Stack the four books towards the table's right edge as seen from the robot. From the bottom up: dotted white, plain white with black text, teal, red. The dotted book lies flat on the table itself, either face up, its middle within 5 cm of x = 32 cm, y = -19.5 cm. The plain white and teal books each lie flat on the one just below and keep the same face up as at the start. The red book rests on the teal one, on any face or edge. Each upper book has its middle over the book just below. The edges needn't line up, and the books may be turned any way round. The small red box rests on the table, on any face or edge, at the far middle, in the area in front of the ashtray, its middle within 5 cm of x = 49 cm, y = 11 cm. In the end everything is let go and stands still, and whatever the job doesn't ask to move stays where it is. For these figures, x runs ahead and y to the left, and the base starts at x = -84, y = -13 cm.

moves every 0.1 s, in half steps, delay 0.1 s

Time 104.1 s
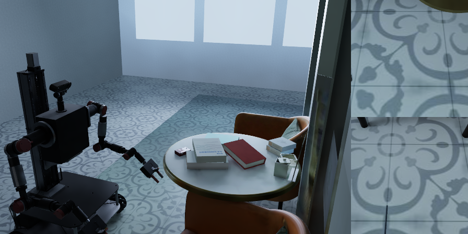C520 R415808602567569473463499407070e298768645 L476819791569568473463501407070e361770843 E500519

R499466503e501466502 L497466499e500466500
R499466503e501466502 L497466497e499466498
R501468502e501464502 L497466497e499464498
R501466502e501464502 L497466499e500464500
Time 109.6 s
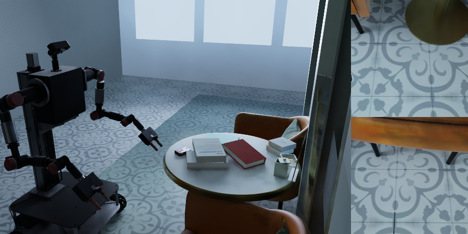C520 R415741604567569474465500406070e298703645 L475752790566568469462495408070e363703848 E500551

R496462566510486503500 L464456501474516521500
R494452588515480505500 L452442500470520527500
R493444602516478507500 L444434499468522534500
R492438615516474507500 L437426493470522538500
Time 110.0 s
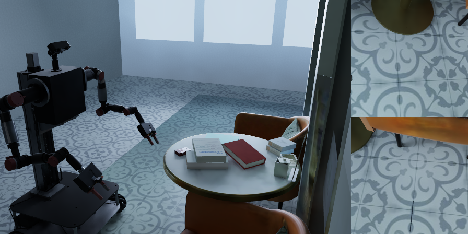C520 R413734619567574488475507403070e299703646 L466743790549571449455471416070e369698864 E500551

R494428625519472505500 L429416490471524540500
R494426630520472507500 L422410477478520541500
R493422634520470507500 L416408469487514542500
R494418640520468507500 L409406457497508540500
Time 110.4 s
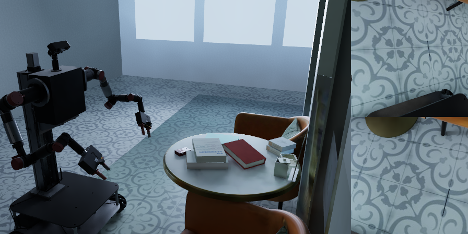C520 R411720646562577513495520402070e307701648 L450725786518570431457442431070e381686879 E500551

R494418640520468507500 L406406449505502539500
R494420636519470505500 L407410440514492535500
R492426626519472505500 L411414434520484533500
R492430620519472505500 L417418432522482528500
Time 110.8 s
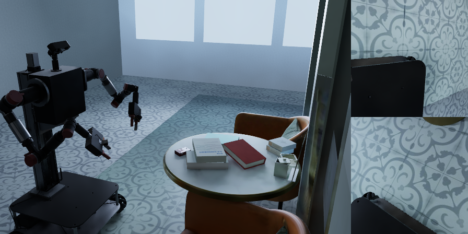C520 R410703676553576538516535408070e322697654 L429706774498576435480436426070e396682874 E500551

R492436611517474506500 L422424434522480523500
R494446593513480506500 L435434440518480519500
R495456575510484503500 L445446449515482516500
R497468551507488501500 L464460465510486509500
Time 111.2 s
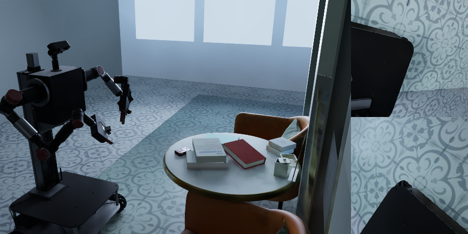C520 R408691698542573554529546416070e333691661 L413692761492584446505446416070e414678852 E500551

R498478533505492502500 L476474477507494506500
R500490515 L489486489
R500496504 L499494496
hold
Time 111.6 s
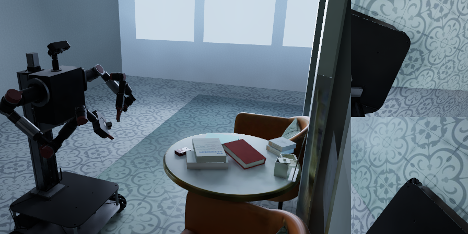C520 R408687704538572559532549419070e336688664 L409687757491586449511450414070e420675841 E500551

hold
B505501499
B510501499
B515502500
B518502500
B519503500
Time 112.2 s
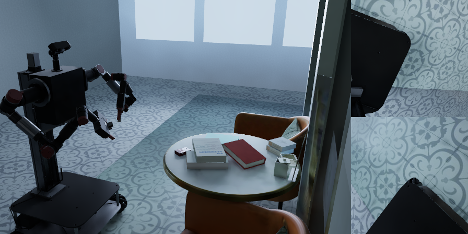C520 R410687703538572559532549419070e338688663 L411687756491586449511450414070e422675840 E500551

B519503500
B519503500
B518503500
B518503500
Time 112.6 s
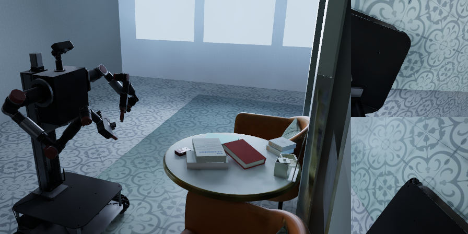C520 R415687702538572559532549419070e342688662 L416687755491586449511450414070e426675839 E500551

B518503500
B519503500
B519503500
B519503500
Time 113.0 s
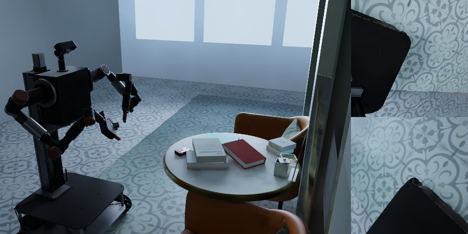C520 R419687700538572559532549419070e347688661 L420687753491586449511450414070e431675838 E500551

B519503500
B519503500
B519503500
B519503500
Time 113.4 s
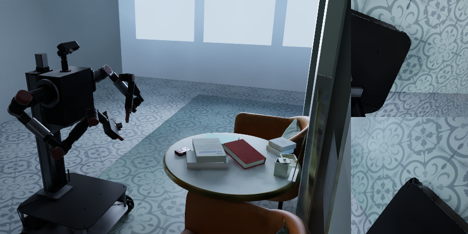C520 R424687699538572559532549419070e352688659 L425687752491586449511450414070e436675836 E500551

B518503500
B518503500
B518503500
B519503500
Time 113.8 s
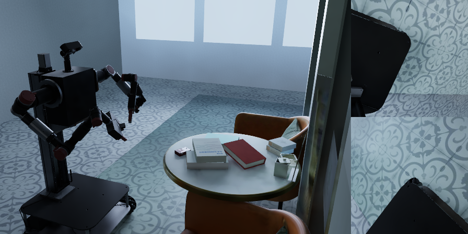C520 R429687698538572559532549419070e357688658 L430687751491586449511450414070e441675835 E500551

B519503500
B519503500
B519503500
B519503500
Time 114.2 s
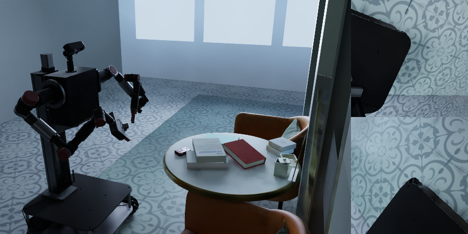C520 R433687697538572559532549419070e361688657 L434687750491586449511450414070e445675834 E500551

B519503500
B519503500
B518503500
B518503500
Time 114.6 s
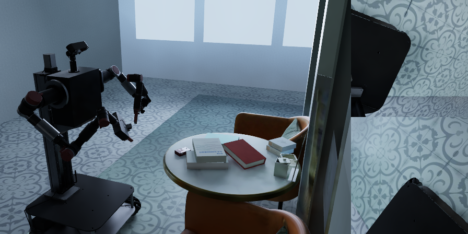C520 R438687695538572559532549419070e366688655 L439687748491586449511450414070e450675832 E500551

B518503501
B519503500
B519503500
B519503500
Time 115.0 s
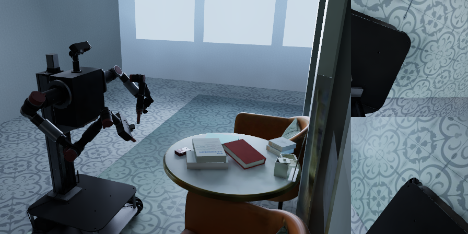C520 R443687694538572559532549419070e371688654 L444687747491586449511450414070e454675831 E500551

B519503500
B519503500
B518503500
B518503500
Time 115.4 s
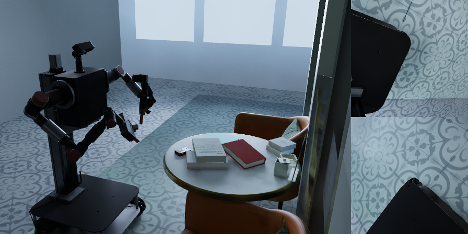C520 R448687693538572559532549419070e376688653 L449687746491586449511450414070e459675830 E500551

B518503500
B519503500
B519503500
B519503500
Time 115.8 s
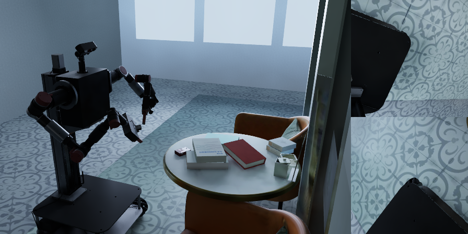C520 R452687691538572559532549419070e380688652 L453687744491586449511450414070e464675829 E500551

B519503500
B519503500
B519503500
B519503500
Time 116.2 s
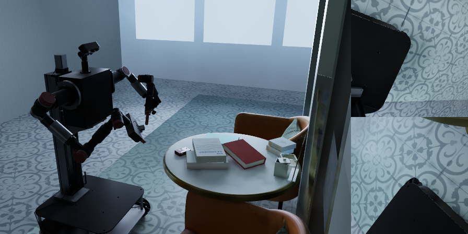C520 R457687690538572559532549419070e385688650 L458687743491586449511450414070e469675827 E500551

B518503500
B518503500
B518503501
B519503500
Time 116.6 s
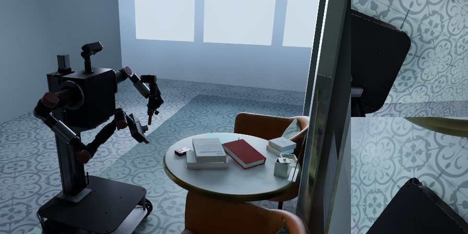C520 R462687689538572559532549419070e390688649 L463687742491586449511450414070e473675826 E500551

B519503500
B519503500
B519503500
B519504500
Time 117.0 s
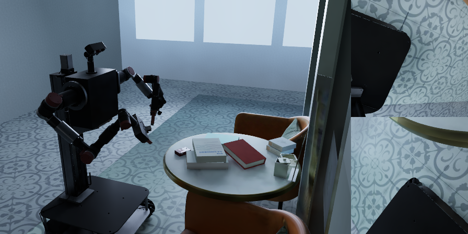C520 R467687688538572559532549419070e395688648 L468687741491586449511450414070e478675825 E500551

B519504500
B519503500
B519503500
B518503500
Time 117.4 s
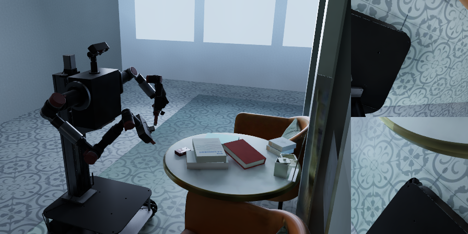C520 R472687686538572559532549419070e400688646 L473687739491586449511450414070e484675823 E500551

B518503500
B518503500
B519503500
B519503500
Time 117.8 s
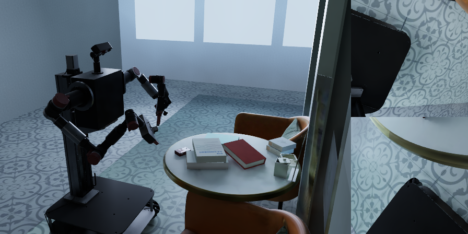C520 R476687685538572559532549419070e404688645 L477687738491586449511450414070e488675822 E500551

B519503500
B519503500
B519503500
B519503500
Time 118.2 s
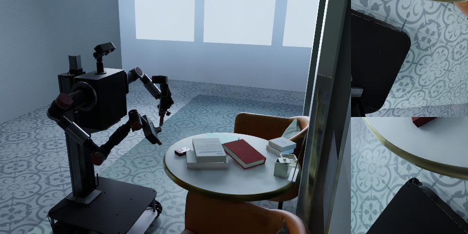C520 R481687684538572559532549419070e409688644 L482687737491586449511450414070e493675821 E500551

B519503500
B518503501
B518503500
B518503500
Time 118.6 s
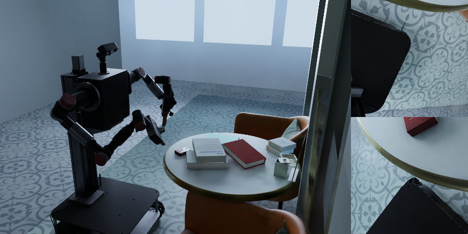C520 R486687682538572559532549419070e414688643 L487687735491586449511450414070e498675820 E500551

B519503500
B519503500
B519503500
B519503500
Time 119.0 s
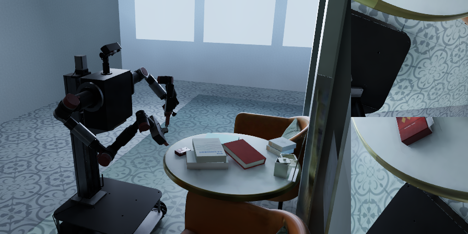C520 R490687681538572559532549419070e418688641 L491687734491586449511450414070e502675818 E500551

B519503500
B519503500
B519503501
B518503501
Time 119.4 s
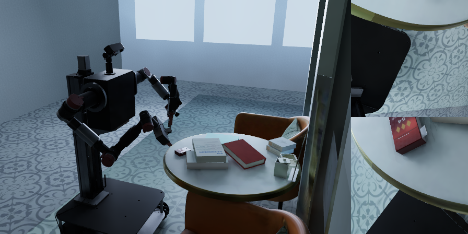C520 R495687680538572559532549419070e423688640 L496687733491586449511450414070e507675817 E500551

B518503500
B518503500
B519503500
B519503500
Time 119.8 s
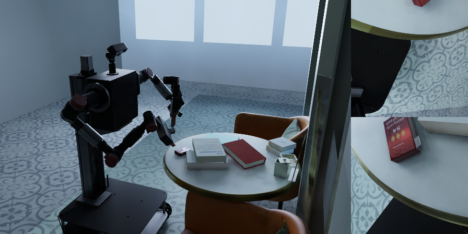C520 R500687679538572559532549419070e428688639 L501687732491586449511450414070e511675816 E500551

B519503500
B519503500
B518503500
B518503500
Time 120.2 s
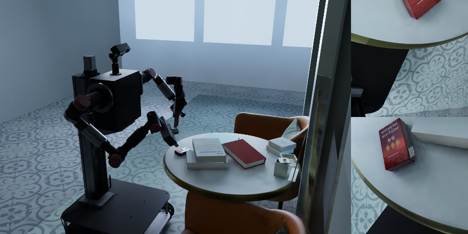C520 R505687677538572559532549419070e432688638 L505687731491586449511450414070e516675815 E500551

B518503500
B519503500
B519503500
B519503500
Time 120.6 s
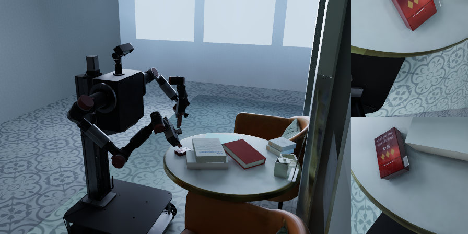C520 R509687676538572559532549419070e437688636 L510687729491586449511450414070e521675813 E500551

B519503500
B519503500
B519503500
B519503500
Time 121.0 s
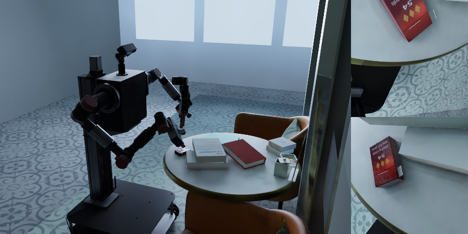C520 R515687675538572559532549419070e442688635 L516687728491586449511450414070e526675812 E500551

B518503500
B518503500
B518503501
B519503500
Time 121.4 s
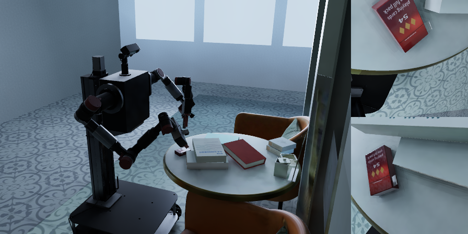C520 R519687674538572559532549419070e447688634 L520687727491586449511450414070e530675811 E500551

B519503500
B519504500
B519504500
B519503500
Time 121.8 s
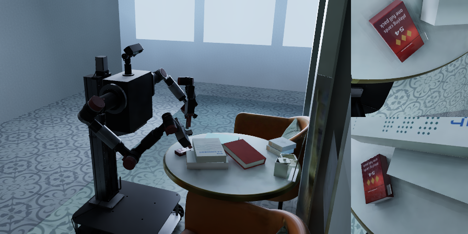C520 R524687672538572559532549419070e451688633 L524687726491586449511450414070e535675810 E500551

B519503500
B519503501
B518503500
B518503500
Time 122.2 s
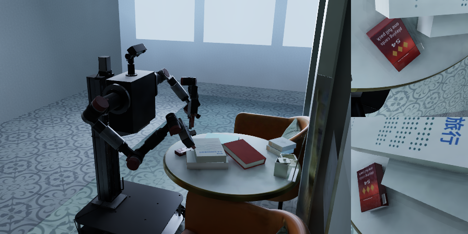C520 R528687671538572559532549419070e456688631 L529687724491586449511450414070e540675808 E500551

B518503500
B519503500
B519503500
B519503500
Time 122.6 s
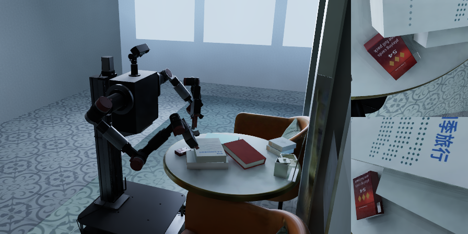C520 R533687670538572559532549419070e461688630 L534687723491586449511450414070e545675807 E500551

B519503500
B519503500
B519503500
B519503500
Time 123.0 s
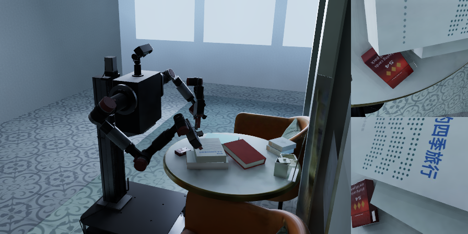C520 R538687669538572559532549419070e466688629 L539687722491586449511450414070e549675806 E500551

B518503500
B518503500
B518503500
B519503501
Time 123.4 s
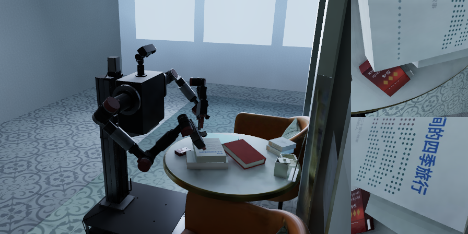C520 R542687667538572559532549419070e470688628 L543687721491586449511450414070e554675805 E500551

B519503500
B519503500
B519503500
B514503500
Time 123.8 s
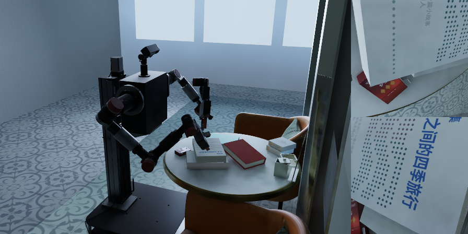C520 R547687666538572559532549419070e475688626 L548687719491586449511450414070e559675803 E500551

B509502500
hold
hold
hold
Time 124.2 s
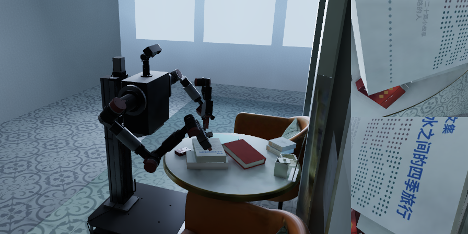C520 R550687666538572559532549419070e477688626 L551687719491586449511450414070e561675803 E500551

hold
R504510499 L502510499
R506520498 L506520498
R509534496 L508536499
R512548497 L510548498
R509552496 L507552497500498500500
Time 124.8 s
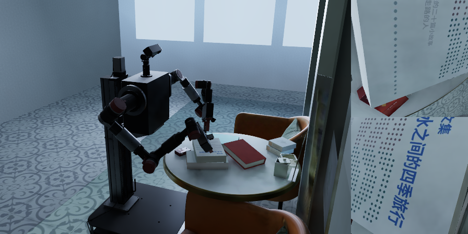C520 R552693666538571559533549420070e475690626 L552693718491586449511450414070e558679805 E500551

R506550498 L506550498
R501538504 L503538497
R499528507 L500528494
R500514511 L499512487
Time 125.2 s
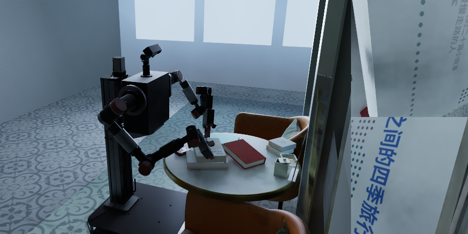C520 R553701666538571559533549420070e471693626 L553701718492586449511450414070e553683808 E500551

R499504513 L500502485
R499498513 L501498487
R499498513 L501498487
R500494511 L500494489
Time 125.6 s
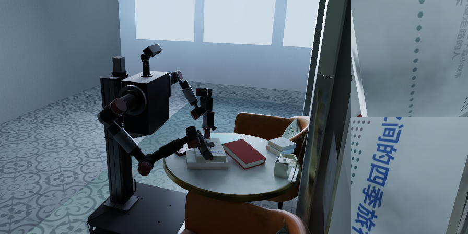C520 R552703668538571559533549419070e470694627 L553703715491586450512451414070e553684806 E500551

R499492509 L501490491e513488495
R500474506 L501472493e522478491
R500458506 L501456493
R500448504 L500448494
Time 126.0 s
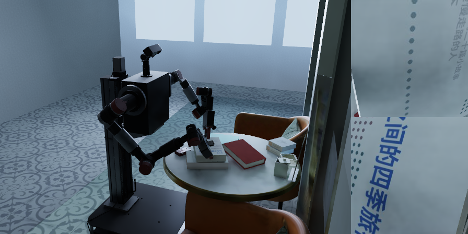C520 R553699668538572558531549418071e472692628 L553699715491587452511453412071e557680803 E500551

R499444503 L500442496
R499454503 L500452496
R500466504 L500464496
R500482504 L500482496
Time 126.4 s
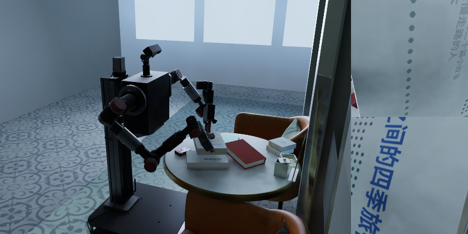C520 R553690668538572558531549418071e477688628 L553690715491587452511453412071e561676799 E500551

R499492503 L500492496
R499498503 L499496496
R499498503 L500496496
R499498503 L500496496
R499498503 L499496496
R499498503 L500496496
R500498504 L500496496
R498496505 L500496496
R499496503 L499496496
L499496496
R499498503 L500496496
L500496496
R501490493 L502488484
R504482483 L505480474
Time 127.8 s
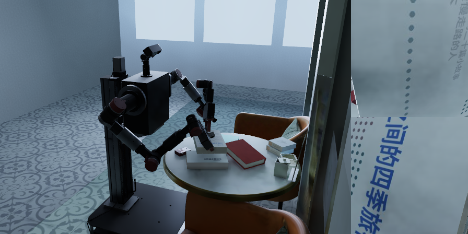C520 R553688668538572557531548418071e479687627 L553689714491587452511453412071e563674797 E500551

R510482461 L511482452
R516486442 L516486433
R522492420 L521488412
R523496411 L524494402
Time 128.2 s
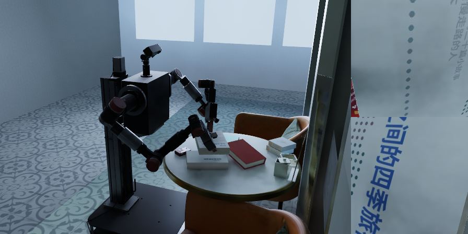C520 R556686658538572558531548418071e482685621 L556687704491587452511453412072e564671789 E500551

R528498396 L525492389
R529498394 L530494387
R529504389 L531502382
R529512389 L530510381
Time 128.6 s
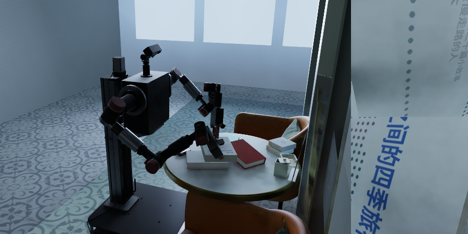C520 R562686635538572558532548418071e485680607 L563688681491588452511453412072e564665773 E500551

R529522388 L526518382
R528530392 L526526386
R525540406 L525534400e467476427
R523542411502500499500 L521538406e463474429
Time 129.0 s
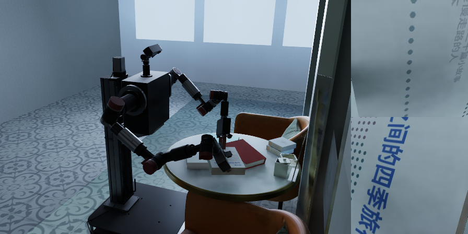C520 R568692612538572558532548418071e485675594 L569694658491587452511453412072e560658756 E500551

R518546431 L513542424
R514546447 L511544440
R506546472 L506544465
R502544488 L502540482
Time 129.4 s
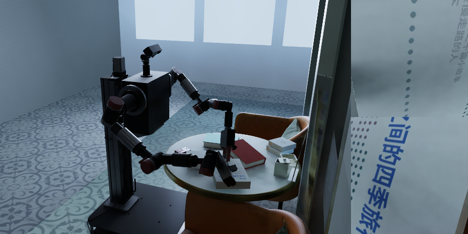C520 R572702598539572558532548419071e484671587 L573704645492587452511453413072e555654745 E500551

R500538500 L501536491
R499536503 L499532496
R498524501 L499522498
R500514500 L500514500
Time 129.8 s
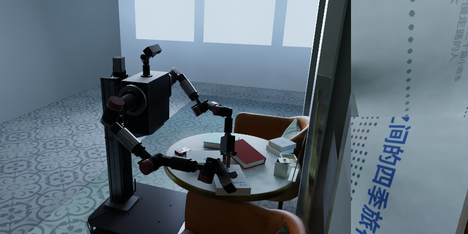C520 R572710597539572558532548419071e483672587 L573712643492587452511453413072e553656745 E500551

R501512497 L501508502
R500512496 L500508504
R501504491 L499506509
R500500485 L499502513
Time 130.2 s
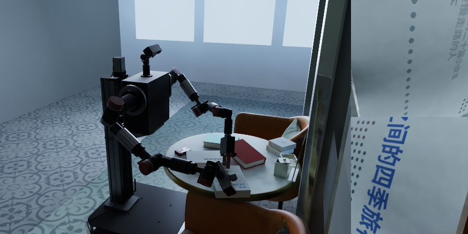C520 R572713597538571559533549419071e483672586 L573713643492586450511451414072e553658746 E500551

R501496480 L499496513
R502490478 L501492513
R500492485 L501494508
R500498496
